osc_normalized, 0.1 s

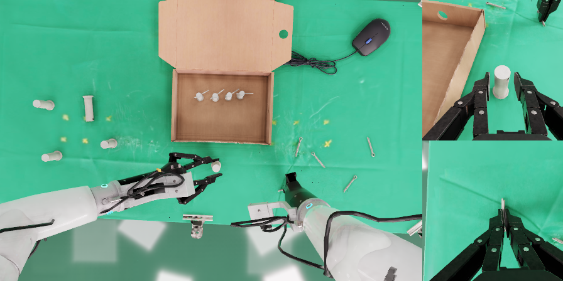R 298 -182 12, 0 -1 -100, 96 27 0, 3. L 355 -1 43, 17 -79 -59, -98 -20 -1, 33. Camera 455 -1 871, -4 1 -100, 1 -100 -1

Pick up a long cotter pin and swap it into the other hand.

[-0.007, 0.012, 0.025, 0.013, 0.026, -0.012, 1.00, -0.008, 0.019, 0.042, -0.027, -0.013, 0.007, 0.39]
